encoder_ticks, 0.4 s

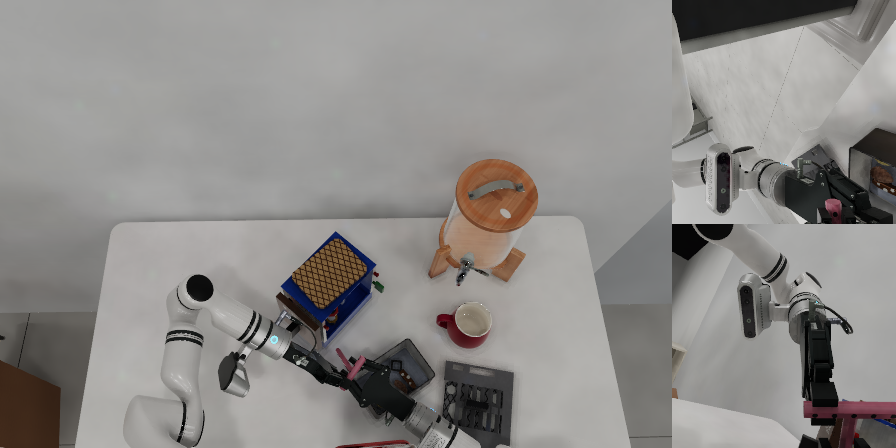R joints -2 115 -139 -52 -1 -59 -11, 309 10 168, 63 77 8, 69 -61 38, 22. L joints -53 -106 83 37 -85 -105 -137, 280 26 200, -38 -76 -53, 61 22 -76, 12. Camera 55 46 1328, 44 -2 -90, -7 -100 -1
2020,3358,466,1454,2036,1372,1924,22,1444,846,2988,2468,1086,851,493,12

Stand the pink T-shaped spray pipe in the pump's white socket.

2050,3367,447,1461,2080,1386,1904,22,1444,846,2987,2468,1086,851,493,0
